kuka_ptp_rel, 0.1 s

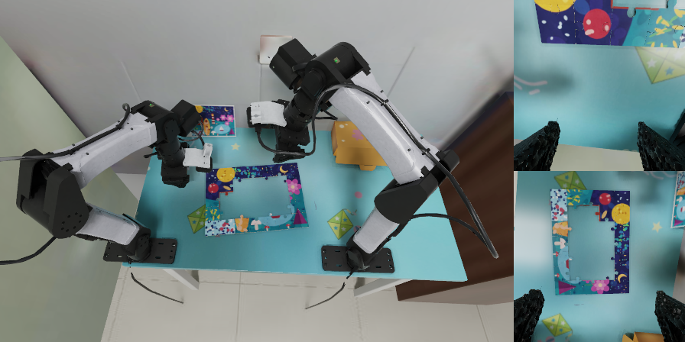R joints 44 94 114 -94 -14 -51, 198 -60 282, 1 35 -94, 99 10 5, 93. L joints -29 79 62 -72 0 52, 194 202 110, -1 0 -100, -99 -13 0, 66. Camera -195 -25 826, 50 1 -87, 4 -100 1

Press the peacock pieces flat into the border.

R: PTP_REL {A1 -0.03, A2 0.21, A3 0.22, A4 -0.18, A5 -0.19, A6 -0.14}
R: GRIP(94.0)
L: GRIP(65.8)
